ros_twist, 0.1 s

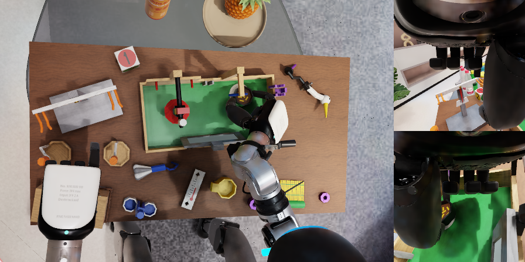R 368 -87 177, 43 17 -89, -34 94 2, 47, tips -30 -65 207, -29 -129 217, -11 -72 124, 12 -75 124, 33 -86 130. L 222 264 371, 40 -7 -91, 90 -15 41, 62, tips 3 63 203, 4 143 210, 10 76 122, 32 81 120, 54 87 122. Camera 314 189 1016, -4 -18 -98, 3 -98 18

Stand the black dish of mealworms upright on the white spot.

right_twist: {linear: {x: -0.002, y: -0.011, z: 0.000}, angular: {x: 0.00, y: 0.00, z: 0.00}}
right_gripper: {position: 0.000}
right_thumb: {thumb_x: 0.000, thumb_y: 0.000, thumb_z: 0.000}
right_index: {index_x: 0.000, index_y: 0.000, index_z: 0.000}
right_middle: {middle_x: 0.000, middle_y: 0.000, middle_z: 0.000}
right_ring: {ring_x: 0.000, ring_y: 0.000, ring_z: 0.000}
right_little: {little_x: 0.000, little_y: 0.000, little_z: 0.000}
left_twist: {linear: {x: 0.000, y: 0.000, z: 0.000}, angular: {x: 0.00, y: 0.00, z: 0.00}}
left_gripper: {position: 0.059}
left_thumb: {thumb_x: 0.000, thumb_y: 0.000, thumb_z: 0.000}
left_index: {index_x: 0.000, index_y: 0.000, index_z: 0.000}
left_middle: {middle_x: 0.000, middle_y: 0.000, middle_z: 0.000}
left_ring: {ring_x: 0.000, ring_y: 0.000, ring_z: 0.000}
left_little: {little_x: 0.000, little_y: 0.000, little_z: 0.000}
